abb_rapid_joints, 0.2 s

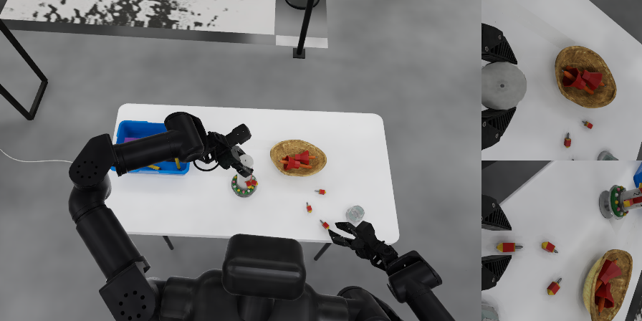R joints 56 -59 -20 -122 -33 15 24, 321 -306 71, 49 49 -72, 73 -69 2, 33. L joints -106 44 -108 -104 90 48 -6, 485 48 229, 22 -44 -87, -89 -45 -1, 56. Camera -26 35 1298, 44 3 -90, 9 -100 1
T_ROB_R: MoveAbsJ [55.8,-58.7,-20.2,-122.5,-32.6,15.4,24.4], vmax, fine, tool0;
T_ROB_R: g_MoveTo 33.1;
T_ROB_L: MoveAbsJ [-105.9,44.0,-108.2,-103.9,89.6,48.0,-6.4], vmax, fine, tool0;
T_ROB_L: g_MoveTo 56.0;

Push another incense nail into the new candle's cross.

T_ROB_R: MoveAbsJ [56.1,-57.8,-20.2,-118.9,-32.1,11.7,26.9], vmax, fine, tool0;
T_ROB_R: g_MoveTo 34.3;
T_ROB_L: MoveAbsJ [-105.7,44.0,-108.3,-104.0,89.6,47.9,-6.3], vmax, fine, tool0;
T_ROB_L: g_MoveTo 42.7;
